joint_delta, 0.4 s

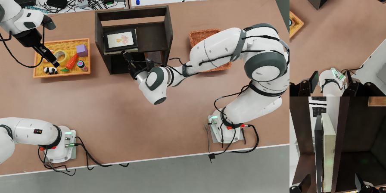R joints 14 19 56 -129 -129 119 -132, 376 58 264, 87 45 -21, -18 -10 -98, 87. L joints -13 -35 -7 -122 -17 76 25, 256 348 471, -26 -15 -95, -67 -68 30, 58. Camera -145 -13 1113, 30 -2 -95, -11 -99 -1

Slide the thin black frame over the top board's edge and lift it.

R516519483505469457517499 L500500500501500500500499
